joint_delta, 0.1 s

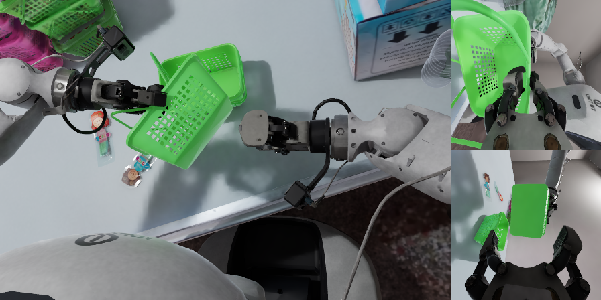R joints -35 -38 -7 -88 -123 38 -39, 303 -38 247, 1 100 1, 0 -1 100, 119. L joints 53 -38 -43 -93 -40 -9 -63, 356 98 323, -6 -96 -29, -11 -28 95, 9. Camera 149 -203 878, 20 30 -93, 4 -95 -30

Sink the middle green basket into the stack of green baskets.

R500500500500500500500502 L408466526524557570442491
